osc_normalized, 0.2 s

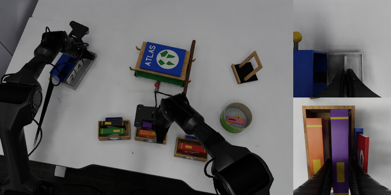R 290 -22 69, 0 20 -98, 100 5 1, 17. L 534 306 50, 38 -11 -92, -28 -96 0, 2. Camera 30 -37 944, 38 7 -92, 19 -98 0

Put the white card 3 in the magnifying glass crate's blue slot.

[0.000, 0.005, -0.001, 0.000, 0.000, 0.000, 1.00, 0.006, 0.005, 0.006, -0.003, -0.013, 0.003, 1.00]
